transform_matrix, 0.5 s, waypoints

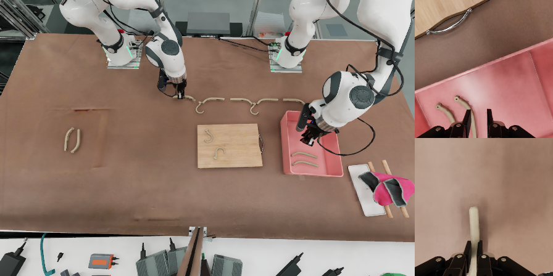R 288 -117 39, -1 0 -100, -100 -1 1, 12. L 562 485 129, 0 2 -100, -91 41 0, 25. Camera 839 27 932, -32 0 -95, -1 100 0
right matrix: 0.007 -1.000 -0.006 0.288 -1.000 -0.007 0.004 -0.117 -0.004 0.006 -1.000 0.039; gripper: 0.012
left matrix: -0.410 -0.912 0.004 0.562 -0.912 0.410 0.021 0.485 -0.021 0.005 -1.000 0.129; gripper: 0.025

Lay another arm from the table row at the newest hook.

right matrix: -0.012 -1.000 0.002 0.286 -1.000 0.012 -0.005 -0.110 0.005 -0.002 -1.000 0.023; gripper: 0.000
left matrix: -0.492 -0.871 -0.002 0.610 -0.871 0.492 -0.001 0.550 0.002 0.001 -1.000 0.084
